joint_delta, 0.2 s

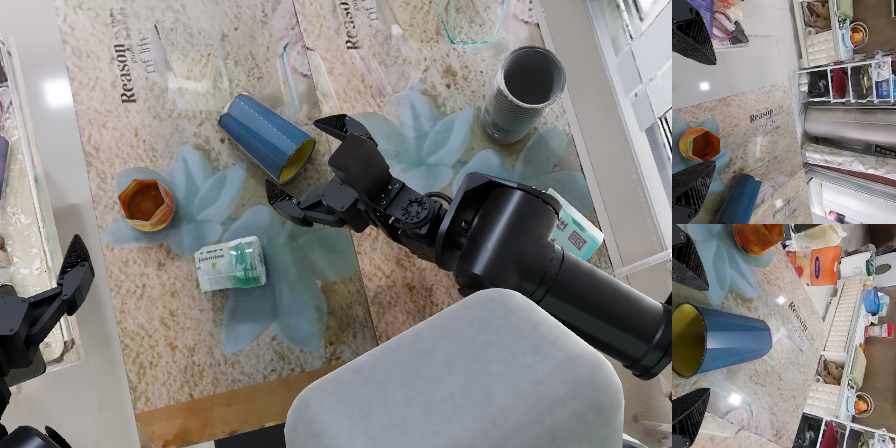R joints -9 -25 43 -110 -27 35 -11, 447 36 61, 67 52 -53, 61 -79 0, 92. L joints 19 9 28 -154 -13 73 -55, 379 322 227, 78 -25 -57, -29 -96 2, 92. Camera 152 44 1103, 17 -4 -98, -24 -97 0

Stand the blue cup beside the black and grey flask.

R455553520606522468521500
